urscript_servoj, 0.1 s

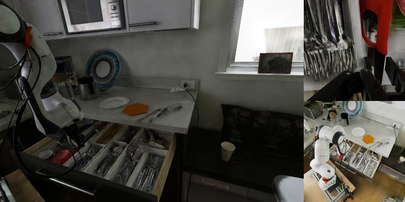R joints 13 23 1 -143 -79 177 86, 415 178 -102, 21 1 -98, -10 100 -1, 27. Camera 75 -598 448, 75 53 -38, 56 -83 -6
servoj([0.2277, 0.4038, 0.0126, -2.4946, -1.3823, 3.0837, 1.5035])
rq_move(178)

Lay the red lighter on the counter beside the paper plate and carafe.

servoj([0.2334, 0.4170, 0.0075, -2.4832, -1.4001, 3.0886, 1.5233])
rq_move(179)
